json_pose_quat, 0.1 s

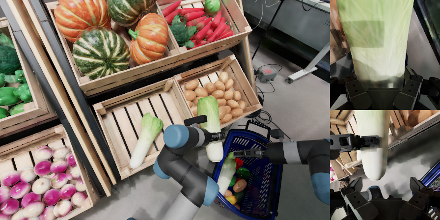R 410 -70 629, 12 75 -65, 32 -65 -68, 85. L 478 24 611, 39 -62 -68, -6 -76 65, 68. Camera 128 195 1267, 59 9 -81, 14 -99 -1
{"right": {"position": [0.410, -0.070, 0.629], "rotation": [0.397, -0.901, -0.126, -0.123], "gripper": 0.085}, "left": {"position": [0.478, 0.024, 0.611], "rotation": [0.345, 0.916, 0.042, 0.198], "gripper": 0.068}}

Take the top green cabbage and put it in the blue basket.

{"right": {"position": [0.414, -0.058, 0.639], "rotation": [0.412, -0.891, -0.148, -0.122]}, "left": {"position": [0.472, 0.006, 0.608], "rotation": [0.361, 0.913, 0.013, 0.191], "gripper": 0.028}}
